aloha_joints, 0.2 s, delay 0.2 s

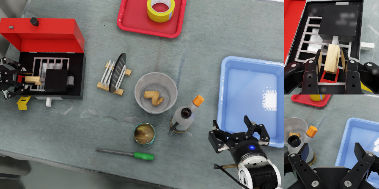R joints -4 -51 25 -124 40 22 39, 393 -246 227, 77 28 -58, 34 -94 0, 87. L joints -57 52 -94 -38 -71 -42 40, 431 412 103, 39 -57 -72, -91 -36 -21, 37. Camera 156 -42 1052, 30 6 -95, 21 -98 0
[-0.988, 0.904, -1.644, -0.669, -1.239, -0.736, 0.703, 0.42, -0.062, -0.888, 0.433, -2.172, 0.701, 0.380, 0.674, 0.99]

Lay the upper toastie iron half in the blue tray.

[-0.991, 0.858, -1.711, -0.627, -1.177, -0.708, 0.711, 0.00, -0.062, -0.888, 0.433, -2.172, 0.701, 0.380, 0.674, 1.00]
